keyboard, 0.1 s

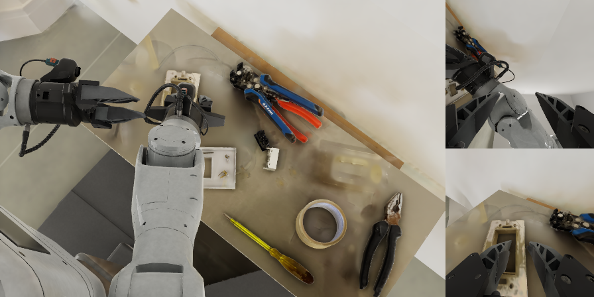R -64 1081 390, 10 71 70, 99 1 -14, 34. L -146 871 299, 100 0 -5, 0 -100 0, 67. Camera 1105, 0 97 26, 100 0 0

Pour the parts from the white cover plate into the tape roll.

R> a1 r7 s5 z4
